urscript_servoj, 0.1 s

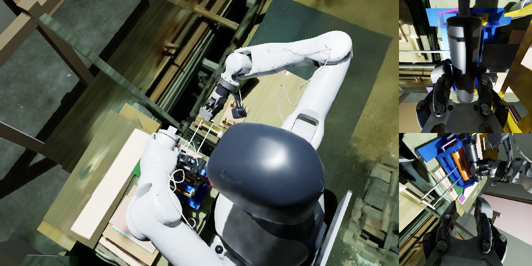R joints -89 22 74 -116 -103 -6 -50, 318 -236 309, 9 78 -61, 34 56 76, 43. L joints 144 102 -128 -82 77 -37 40, 322 -25 198, -25 -1 -97, -4 100 0, 52. Camera 150 125 1337, 15 -27 -95, -87 -50 0
servoj([-1.5466, 0.3864, 1.2974, -2.0202, -1.7994, -0.0986, -0.8688]) # right
rq_move(164) # right
servoj([2.5062, 1.7871, -2.2288, -1.4329, 1.3522, -0.6399, 0.6927]) # left
rq_move(144) # left

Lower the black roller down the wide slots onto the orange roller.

servoj([-1.5606, 0.3598, 1.2656, -1.9429, -2.0038, 0.1064, -1.0768]) # right
rq_move(162) # right
servoj([2.5082, 1.7857, -2.2267, -1.4306, 1.3563, -0.6387, 0.6872]) # left
rq_move(230) # left
